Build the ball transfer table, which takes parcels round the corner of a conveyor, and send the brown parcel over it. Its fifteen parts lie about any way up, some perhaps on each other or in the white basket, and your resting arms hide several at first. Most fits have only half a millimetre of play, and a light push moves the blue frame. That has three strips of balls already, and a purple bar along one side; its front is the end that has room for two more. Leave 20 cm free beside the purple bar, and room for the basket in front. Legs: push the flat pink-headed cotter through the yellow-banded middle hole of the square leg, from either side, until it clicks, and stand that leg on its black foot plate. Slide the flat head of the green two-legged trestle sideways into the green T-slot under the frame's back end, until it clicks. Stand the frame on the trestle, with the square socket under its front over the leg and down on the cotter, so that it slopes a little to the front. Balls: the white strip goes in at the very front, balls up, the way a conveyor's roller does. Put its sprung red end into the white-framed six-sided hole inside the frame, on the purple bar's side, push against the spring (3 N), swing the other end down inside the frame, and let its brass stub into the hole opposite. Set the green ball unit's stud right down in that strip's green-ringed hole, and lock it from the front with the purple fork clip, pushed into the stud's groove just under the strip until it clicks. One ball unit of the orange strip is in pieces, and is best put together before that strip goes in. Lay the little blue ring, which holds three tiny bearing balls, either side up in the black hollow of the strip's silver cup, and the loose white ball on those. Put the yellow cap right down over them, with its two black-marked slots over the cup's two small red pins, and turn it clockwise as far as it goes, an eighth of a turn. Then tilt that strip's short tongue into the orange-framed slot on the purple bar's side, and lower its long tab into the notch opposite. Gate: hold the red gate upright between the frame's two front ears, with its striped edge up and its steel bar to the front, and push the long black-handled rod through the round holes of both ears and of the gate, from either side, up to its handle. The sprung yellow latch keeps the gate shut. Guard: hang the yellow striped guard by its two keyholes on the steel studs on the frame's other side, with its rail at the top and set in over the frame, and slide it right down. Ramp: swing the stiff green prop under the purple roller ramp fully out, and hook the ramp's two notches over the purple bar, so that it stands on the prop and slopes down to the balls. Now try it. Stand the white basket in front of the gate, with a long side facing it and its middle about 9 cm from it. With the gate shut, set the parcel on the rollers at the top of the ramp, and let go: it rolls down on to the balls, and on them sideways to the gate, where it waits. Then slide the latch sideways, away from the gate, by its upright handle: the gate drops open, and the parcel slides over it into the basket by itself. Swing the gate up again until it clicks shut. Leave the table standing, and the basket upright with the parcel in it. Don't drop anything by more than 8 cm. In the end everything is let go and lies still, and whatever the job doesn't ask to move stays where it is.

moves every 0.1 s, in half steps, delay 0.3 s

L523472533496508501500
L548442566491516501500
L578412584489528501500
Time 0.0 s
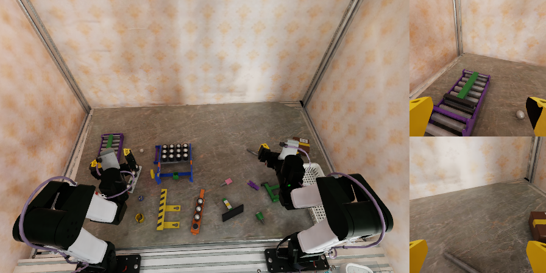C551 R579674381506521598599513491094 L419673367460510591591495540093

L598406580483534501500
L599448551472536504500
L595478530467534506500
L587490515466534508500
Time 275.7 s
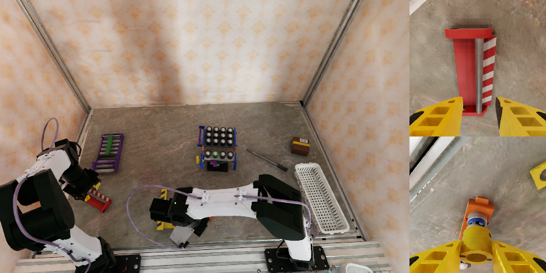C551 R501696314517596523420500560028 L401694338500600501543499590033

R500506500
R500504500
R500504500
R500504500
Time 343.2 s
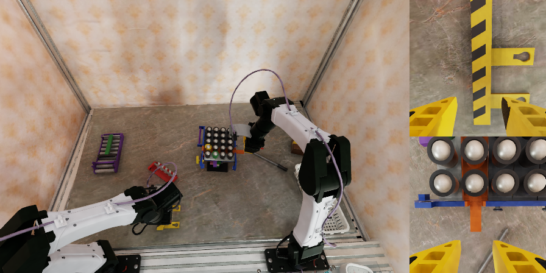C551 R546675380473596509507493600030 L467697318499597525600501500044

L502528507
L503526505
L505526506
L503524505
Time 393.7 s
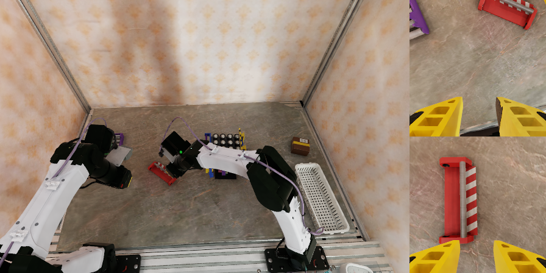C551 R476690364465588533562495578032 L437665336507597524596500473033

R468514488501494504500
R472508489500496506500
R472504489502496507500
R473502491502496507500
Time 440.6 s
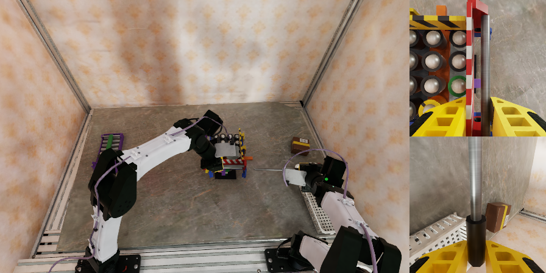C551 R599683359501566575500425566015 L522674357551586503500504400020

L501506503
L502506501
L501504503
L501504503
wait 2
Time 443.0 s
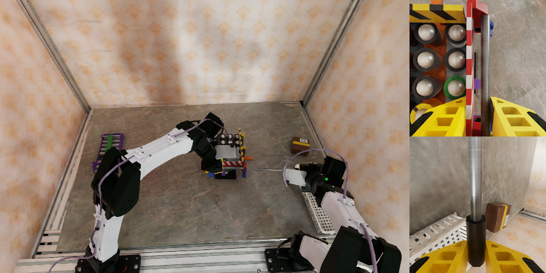C551 R599683359501566575500425566015 L522677357549587503499503400020

hold
hold
hold
R494500500
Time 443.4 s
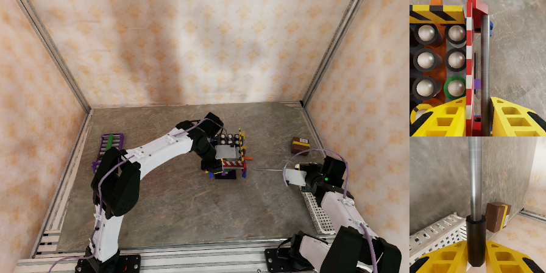C551 R599683359501566575500425566015 L522677357549587502499503400020

R488500498
R484500497
R484502497
R491508495
R496512492495504503490
R498514493495504503490
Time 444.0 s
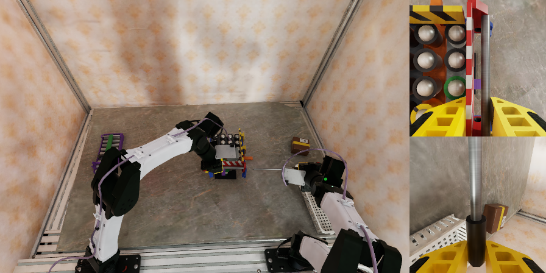C551 R598682360500565576498424565015 L522677357550587502499503400020

R498514493495504503490
R498512493495504503490
R496512492
R498512493
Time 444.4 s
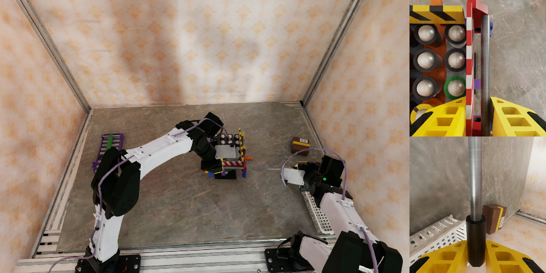C551 R597681360501565576498424565015 L522677357550587502499503400020

R497510495
R499506497
hold
hold
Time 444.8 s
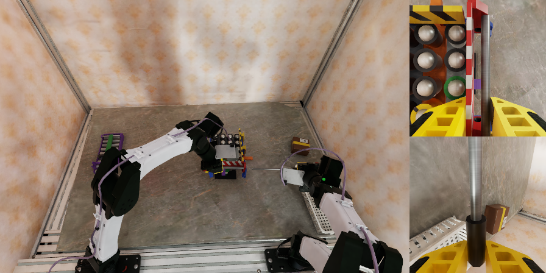C551 R597682359501566575500425566015 L522677357550587502499503400020

hold
R494500500
R488502498
R488500498
R494498500
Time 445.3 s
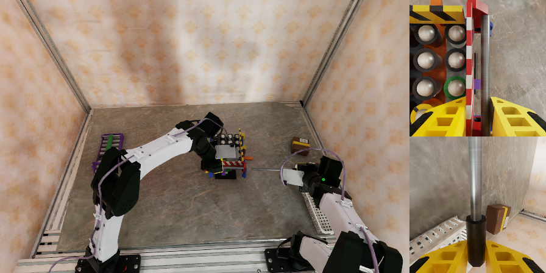C551 R597683359501566575500425566015 L522677357550587502499503400020

R499494502
R502496501
R502496501
R502496501
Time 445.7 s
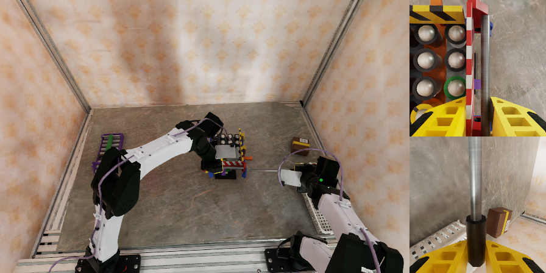C551 R595683359501567574500426567015 L522677357550587502499503400020

R501494503
R501494503
R501496503
R501496503
R501496503
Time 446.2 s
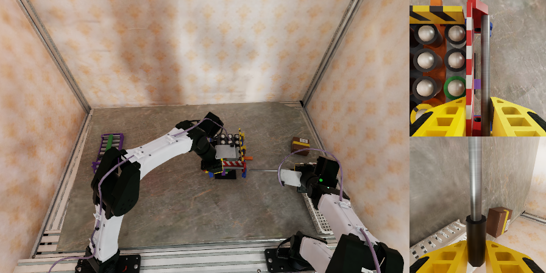C551 R595683358501567574500426567015 L522677357550587502499503400020

R501496503
hold
hold
R495496503
R489494503
R489494503
R493496502
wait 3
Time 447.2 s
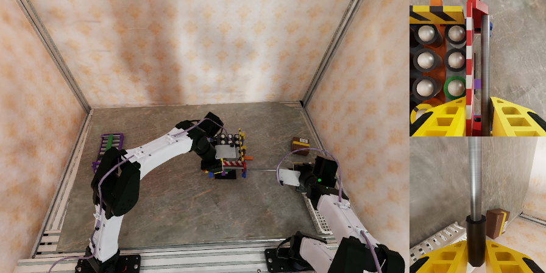C551 R593683359501566575500425566015 L522677357550587502499503400020

hold
hold
R494500500
R488500498
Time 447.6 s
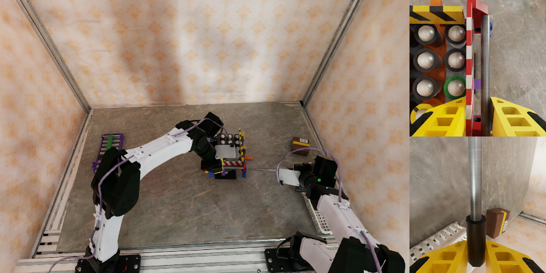C551 R594683359501566575500425566015 L522677357550587502499503400020

R484500499
R490500499
R499502497
R503504497
R503504497
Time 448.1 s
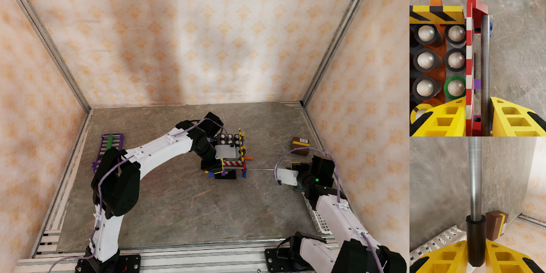C551 R591682359500566575499425566015 L522677357550587502499503400020

R503504497
R501504496
R501504496
R501504496
R501504498
R501504498
R501504498
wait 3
R496500501
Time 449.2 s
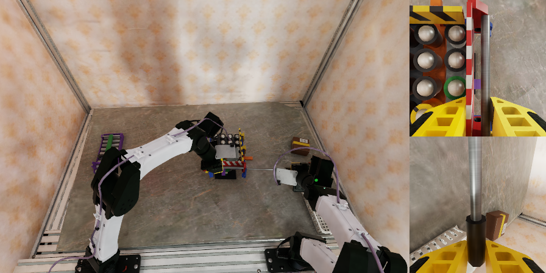C551 R591682359501566575500425566015 L522677357550587502499503400020

R489500501
R489500501
R490500499
R494500498
R496500501
R496500501
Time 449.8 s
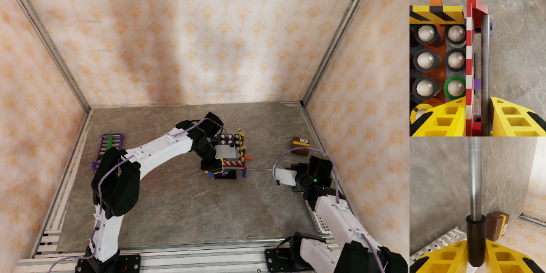C551 R590682359501566575500425566015 L522677357550587502499503400020

R496500501
hold
R491500501
R487500500
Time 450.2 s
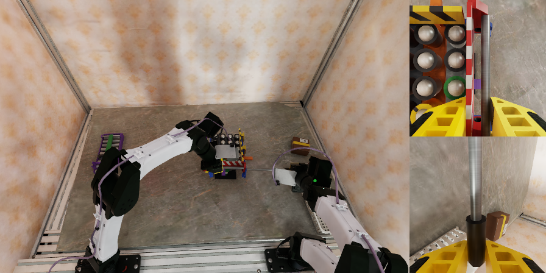C551 R590682359501566575500425566015 L522677357550587502499503400020

R487500500
R492500499
hold
hold
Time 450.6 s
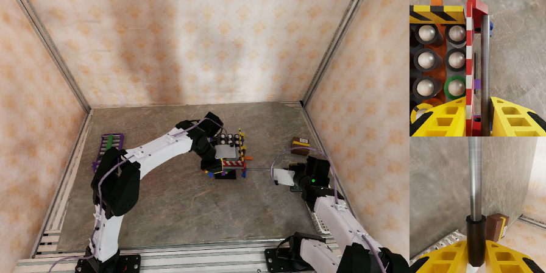C551 R588682359501566575500425566015 L522677357550587502499503400020

hold
hold
R496500501
R489500501
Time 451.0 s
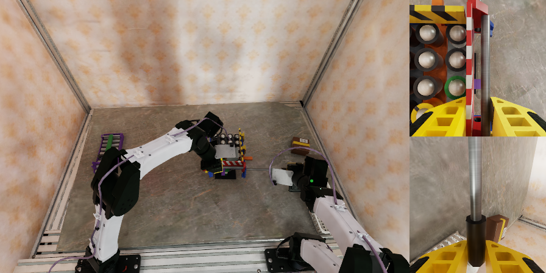C551 R587682359501566575500425566015 L522677357550587502499503400020

R485500500
R492500499
hold
hold
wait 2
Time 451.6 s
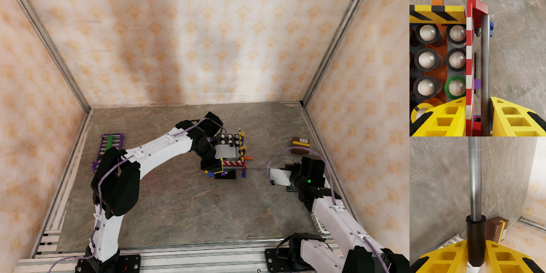C551 R585682359501566575500425566015 L522677357550587502499503400020

R496500501499498502507
R489500501
R483500501
R480500502
R481500500
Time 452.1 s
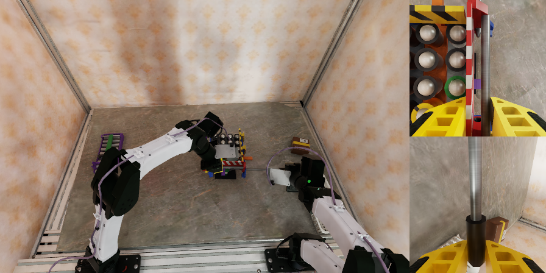C551 R585682359501566575500425566015 L522677357550587502499503400020

R487500500
R494500500
hold
hold
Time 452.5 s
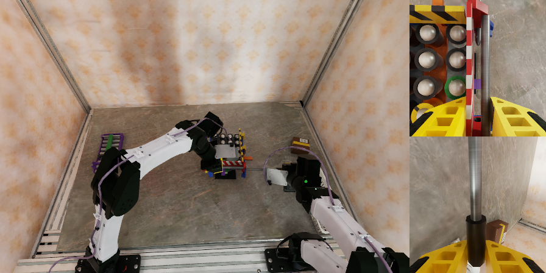C551 R583683359501567575500425567015 L522677357550587502499503400020

hold
R493500502
R487500502
R483500501
R480500502
